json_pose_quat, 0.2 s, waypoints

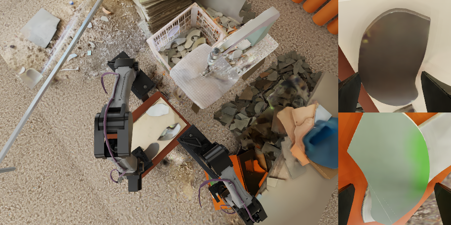R -30 -506 -477, -1 -9 -100, -99 17 0, 87. L -222 -69 -188, -1 4 -100, 10 99 4, 65. Camera -91 -108 747, 12 13 -98, 74 -68 0
{"right": {"position": [-0.030, -0.506, -0.477], "rotation": [0.034, 0.644, -0.764, 0.031], "gripper": 0.087}, "left": {"position": [-0.222, -0.069, -0.188], "rotation": [0.005, -0.048, -0.999, -0.020], "gripper": 0.065}}

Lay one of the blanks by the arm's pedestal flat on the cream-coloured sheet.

{"right": {"position": [-0.031, -0.510, -0.475], "rotation": [0.037, 0.644, -0.763, 0.036]}, "left": {"position": [-0.224, -0.070, -0.186], "rotation": [0.005, -0.048, -0.999, -0.017], "gripper": 0.080}}
